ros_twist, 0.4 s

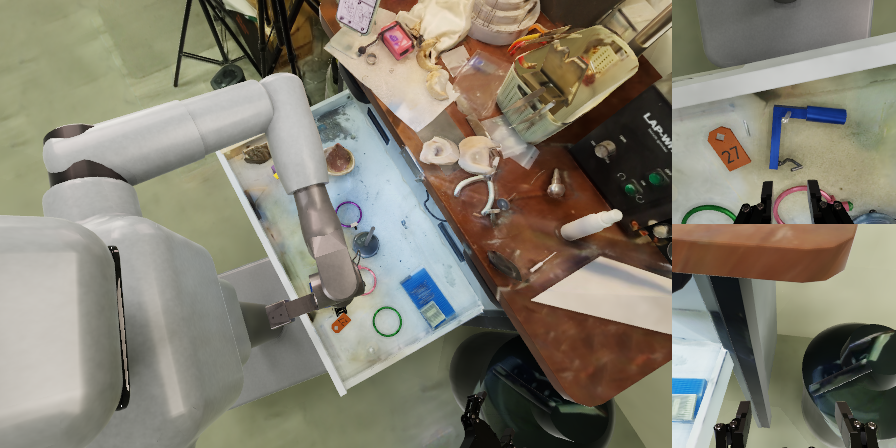R 463 -334 201, 78 22 -59, 27 -96 -1, 70. L 254 -20 70, -3 1 -100, 0 100 1, 28. Camera 244 -56 924, 8 23 -97, 94 -34 0

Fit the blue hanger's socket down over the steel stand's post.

right_twist: {linear: {x: 0.000, y: 0.000, z: 0.000}, angular: {x: 0.00, y: 0.00, z: 0.00}}
right_gripper: {position: 0.070}
left_twist: {linear: {x: -0.009, y: -0.021, z: -0.014}, angular: {x: 0.05, y: -0.05, z: -0.14}}
left_gripper: {position: 0.030}
